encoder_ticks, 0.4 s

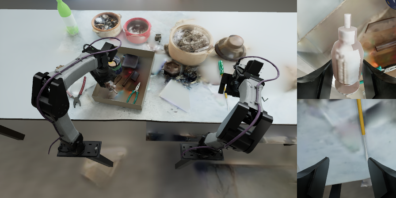R joints -30 80 57 -37 -9 -13, 284 -447 105, 50 -10 -86, -23 -97 -2, 70. L joints -23 103 83 -61 -18 -64, 336 190 100, 26 23 -94, 67 -74 1, 48. Camera -150 -46 845, 46 1 -89, 2 -100 0
1712,2963,2702,1621,1942,1895,70,1784,3223,2996,1357,1843,1319,48

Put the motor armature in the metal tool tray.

1585,3048,2807,1621,1837,1757,70,1777,3226,2934,1440,1820,1309,4
